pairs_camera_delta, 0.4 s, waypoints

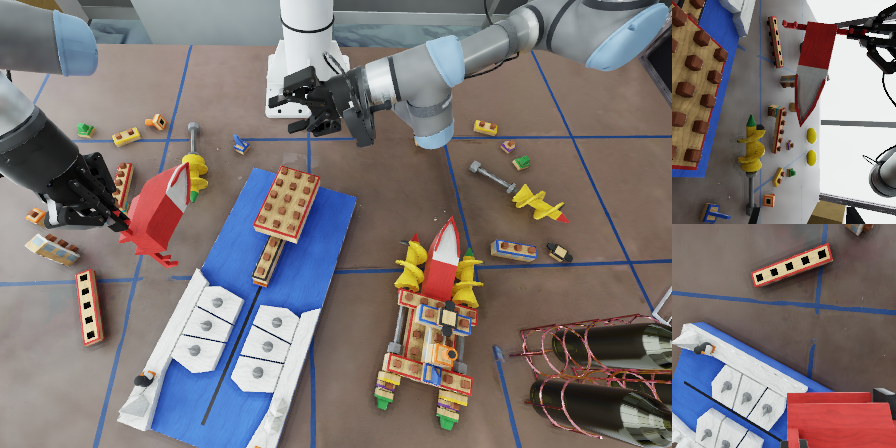R -328 -4 460, 15 59 80, -16 -78 60, 11. L -105 -207 590, -94 19 30, -35 -37 -86, 71. Camera 705, 5 -42 -91

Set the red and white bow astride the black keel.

R: position x=+112 y=-93 z=+37 rotation rx=+8.1 ry=+4.2 rz=-10.2 grip=-11 | L: position x=+0 y=+0 z=+0 grip=+1
